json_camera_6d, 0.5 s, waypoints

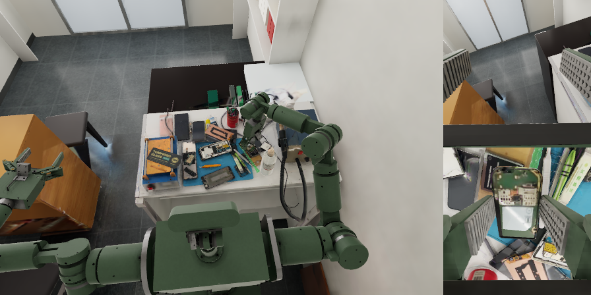R 137 -12 1245, -7 52 85, -74 55 -39, 47. L -573 15 803, -9 -60 79, 96 15 23, 85. Camera 1125, -1 -53 -85
{"right": {"position": [0.137, -0.012, 1.245], "rotation": [0.675, 0.655, -0.342, -0.735, 0.552, -0.393], "gripper": 0.047}, "left": {"position": [-0.573, 0.015, 0.803], "rotation": [0.257, -0.783, -0.566, 0.962, 0.153, 0.226], "gripper": 0.085}}

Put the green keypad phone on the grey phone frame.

{"right": {"position": [0.121, -0.007, 1.238], "rotation": [0.737, 0.608, -0.295, -0.671, 0.605, -0.429], "gripper": 0.040}, "left": {"position": [-0.573, 0.015, 0.803], "rotation": [0.257, -0.783, -0.566, 0.962, 0.153, 0.226], "gripper": 0.085}}
